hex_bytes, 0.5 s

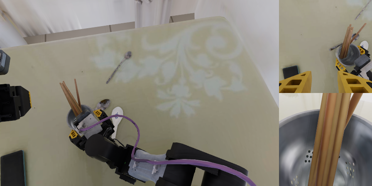R -181 635 172, -65 36 67, 72 0 70, 77. L -271 395 156, -3 89 45, 99 -2 11, 28. Camera 698, 0 92 40, 100 0 0

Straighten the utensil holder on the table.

7CD80877C800800800327800800800800800800B36
